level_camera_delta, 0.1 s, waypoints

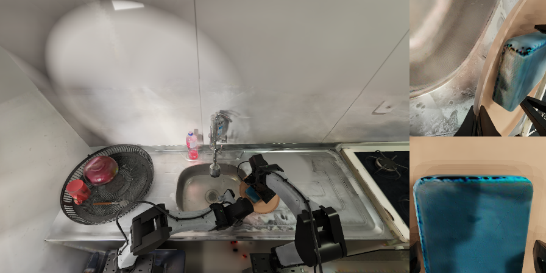R 234 801 344, 9 98 15, 62 6 -78, 92. L 169 813 275, 57 67 47, 52 -74 43, 3. Camera 1013, -3 75 66, 100 3 0

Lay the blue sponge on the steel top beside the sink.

R499502502502500500501 L500501500500501501497
